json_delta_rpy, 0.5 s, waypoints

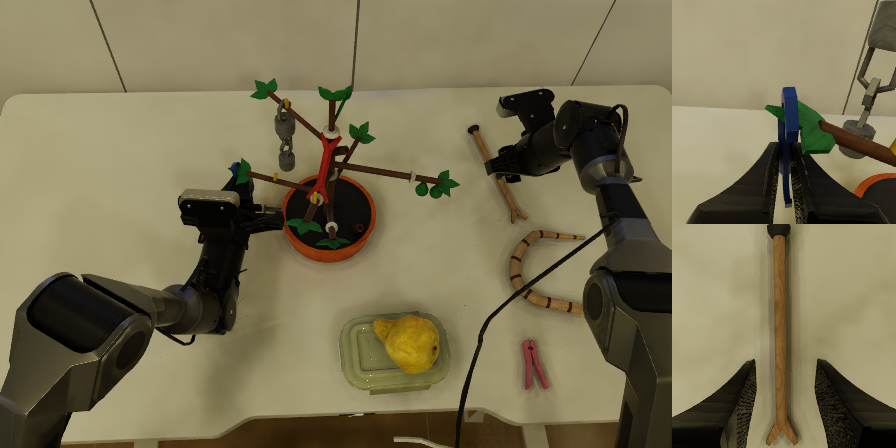R 570 -296 59, 37 11 -92, 30 -95 0, 39. L 514 121 91, 99 -12 -9, -11 -99 12, 8. Camera -2 0 855, 50 -2 -86, 1 -100 3

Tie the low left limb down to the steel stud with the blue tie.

{"right": {"position": {"x": 0.4, "y": 0.8, "z": 0.5}, "rotation": {"roll": 0.4, "pitch": -0.6, "yaw": -0.1}, "grip": 0.40}, "left": {"position": {"x": -9.9, "y": -10.1, "z": -5.0}, "rotation": {"roll": 7.6, "pitch": 4.1, "yaw": -7.2}, "grip": 0.00}}
